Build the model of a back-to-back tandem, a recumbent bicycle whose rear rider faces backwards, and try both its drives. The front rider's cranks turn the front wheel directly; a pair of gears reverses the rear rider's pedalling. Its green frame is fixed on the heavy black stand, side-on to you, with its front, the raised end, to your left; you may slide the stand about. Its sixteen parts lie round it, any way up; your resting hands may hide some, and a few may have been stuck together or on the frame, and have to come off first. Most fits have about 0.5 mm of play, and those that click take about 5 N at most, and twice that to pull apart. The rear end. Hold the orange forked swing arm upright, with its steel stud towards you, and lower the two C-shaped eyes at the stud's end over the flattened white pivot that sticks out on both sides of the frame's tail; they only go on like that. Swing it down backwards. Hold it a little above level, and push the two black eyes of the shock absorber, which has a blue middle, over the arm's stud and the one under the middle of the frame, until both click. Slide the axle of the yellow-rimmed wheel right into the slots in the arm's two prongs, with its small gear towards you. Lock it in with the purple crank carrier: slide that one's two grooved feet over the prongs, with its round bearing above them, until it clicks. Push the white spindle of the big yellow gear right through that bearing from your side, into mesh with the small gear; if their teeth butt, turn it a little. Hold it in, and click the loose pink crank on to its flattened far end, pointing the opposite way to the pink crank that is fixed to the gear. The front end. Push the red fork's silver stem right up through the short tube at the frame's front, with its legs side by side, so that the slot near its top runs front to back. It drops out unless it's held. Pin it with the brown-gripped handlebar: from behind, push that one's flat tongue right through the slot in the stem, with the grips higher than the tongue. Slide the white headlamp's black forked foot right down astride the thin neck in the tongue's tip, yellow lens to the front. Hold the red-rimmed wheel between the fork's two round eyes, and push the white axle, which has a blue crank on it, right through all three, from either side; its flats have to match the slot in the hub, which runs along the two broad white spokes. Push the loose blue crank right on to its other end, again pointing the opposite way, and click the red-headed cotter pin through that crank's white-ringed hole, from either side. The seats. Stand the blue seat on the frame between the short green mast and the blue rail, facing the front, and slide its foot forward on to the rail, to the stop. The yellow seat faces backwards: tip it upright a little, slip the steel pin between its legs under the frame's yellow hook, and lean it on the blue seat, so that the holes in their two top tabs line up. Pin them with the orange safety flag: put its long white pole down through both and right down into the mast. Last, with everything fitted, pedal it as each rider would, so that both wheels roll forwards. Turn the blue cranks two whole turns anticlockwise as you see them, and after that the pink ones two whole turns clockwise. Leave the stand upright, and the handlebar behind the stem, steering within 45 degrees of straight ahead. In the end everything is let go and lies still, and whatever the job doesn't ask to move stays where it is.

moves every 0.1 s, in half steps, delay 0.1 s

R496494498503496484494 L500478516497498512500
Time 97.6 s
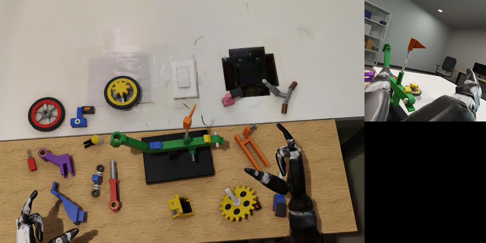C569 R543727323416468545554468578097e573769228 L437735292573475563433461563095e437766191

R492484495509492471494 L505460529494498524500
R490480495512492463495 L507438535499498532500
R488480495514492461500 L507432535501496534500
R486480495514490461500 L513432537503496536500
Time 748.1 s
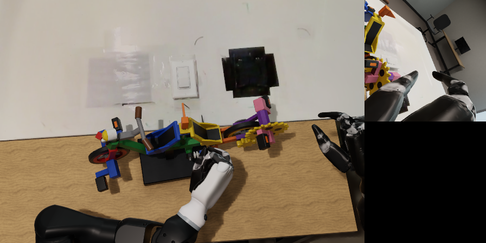C569 R564697327425515564528420552019e621740243 L515732326480529594588462530000e440733280

L503480512491484465500e542566458
L501488512487482465500
L497492514487482467500
L495490516487480467500e554546461
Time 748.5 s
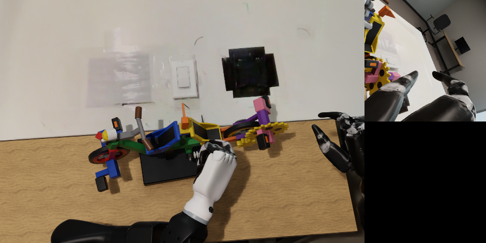C569 R564697327425515564528420552019e621740243 L516728328478539589573445542000e448742274

L493494513489482471500e558550455
L495504512486484473500
L495506510488488479500
L493504509490486481500e547528466
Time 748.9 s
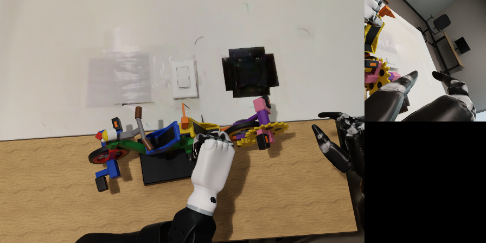C569 R564697327425515564528420552019e621740243 L514726331477551583554436554000e458749268

L491508509488484479500e554530459
L495514508486488481500
L498510504493494489500
L498504502e511508489
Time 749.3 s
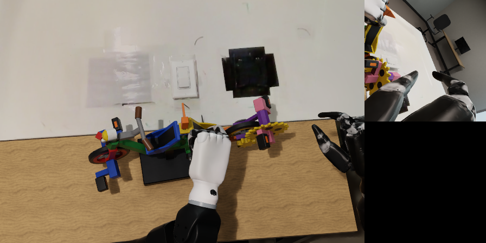C569 R564697327425515564528420552019e621740243 L513727333477558578543434562000e464752264

L498504500
hold
hold
hold
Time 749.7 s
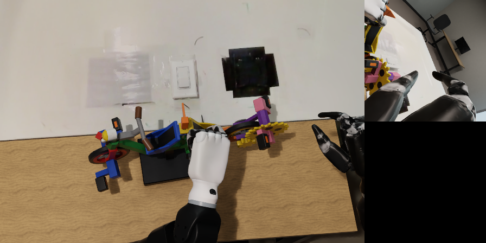C569 R564697327425515564528420552020e621740243 L513727333478559577541434563000e465753263

hold
L494502501
L490504501
L488506501
L488506499e499510486
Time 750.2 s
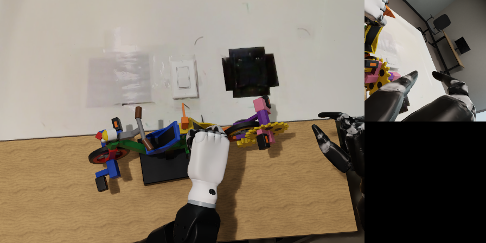C569 R564697327425515564528420552020e621740243 L513727333478559577541434563000e465754262

L484506500e500512484
L484508499
L490504499
L496502500
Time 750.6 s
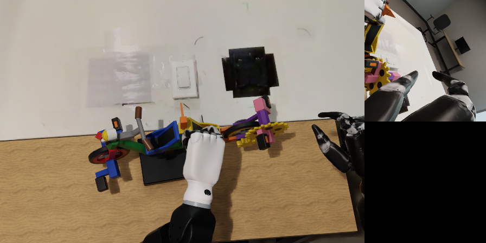C569 R564697327425515564528420552020e621740243 L511728332478560577541434563000e465755260

hold
hold
hold
hold
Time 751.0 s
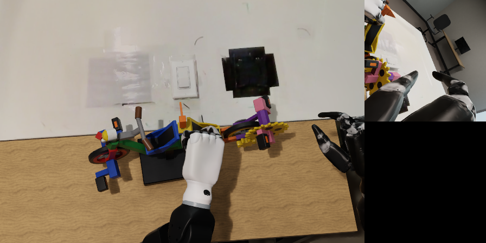C569 R564697327425515564528420552020e621740243 L510729333478560577541434563000e465755260

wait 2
L510496499
L522490496
L523494472
L521500448
L518502431
L515510423
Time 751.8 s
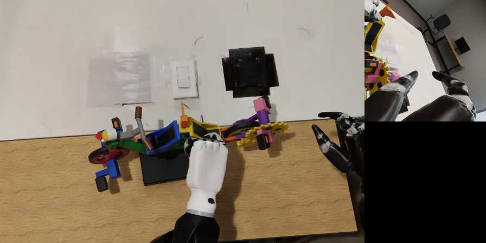C569 R564697327425515564528420552020e621740243 L512728325476559577541434563000e468757256

L512508441e525526448
L488512457e505528448
L469516465
L462514472
